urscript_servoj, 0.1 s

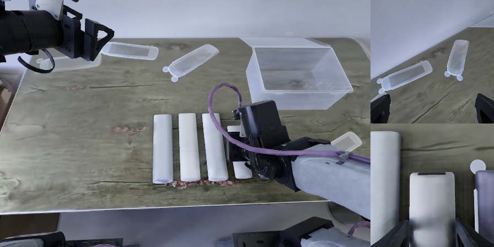R joints 18 75 21 -6 8 16, 256 -170 25, 51 2 -86, 1 -100 -2, 42. L joints 3 81 64 -16 31 22, 418 162 263, 73 -48 -48, -57 -82 -4, 80. Camera 34 0 557, 47 -5 -88, -4 -100 3
servoj([0.3132, 1.3056, 0.3635, -0.1133, 0.1396, 0.2726]) # right
rq_move(135) # right
servoj([0.0478, 1.4223, 1.1128, -0.2824, 0.5443, 0.3783]) # left
rq_move(28) # left

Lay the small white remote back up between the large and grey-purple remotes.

servoj([0.3107, 1.3062, 0.3631, -0.1199, 0.1503, 0.2748]) # right
rq_move(174) # right
servoj([0.0477, 1.4239, 1.1161, -0.2778, 0.5437, 0.3776]) # left
rq_move(26) # left
